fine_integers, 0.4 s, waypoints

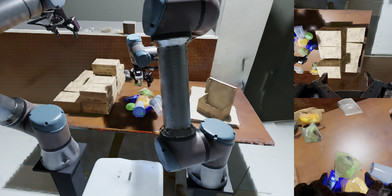R 512 24 101, 23 -11 -97, -41 -91 1, 87. L 370 366 414, 46 0 -89, -2 100 -1, 88. Camera -491 -128 643, 84 11 -53, 13 -99 0
51243,2350,10070,29918,-6329,3805,8664,36969,36595,41416,-326,26603,-62,8754

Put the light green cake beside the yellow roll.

52971,1554,3264,29922,-6343,3813,8720,36970,36594,41415,-326,26603,-61,8757
